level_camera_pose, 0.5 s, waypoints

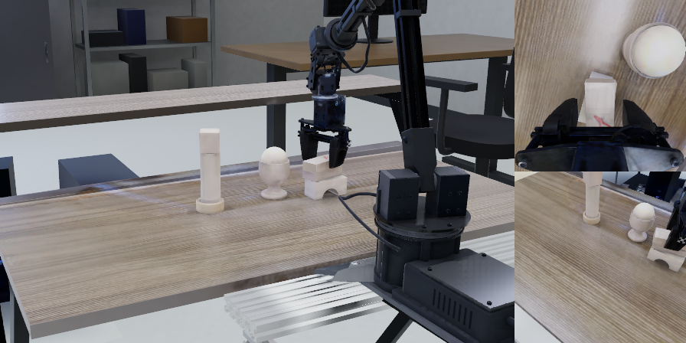R 103 283 1060, 0 100 0, -71 0 71, 46. Camera 345, 0 28 96, 100 0 0
R526571515500600500429500571046

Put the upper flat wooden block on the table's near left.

R526570515500600500429499571021
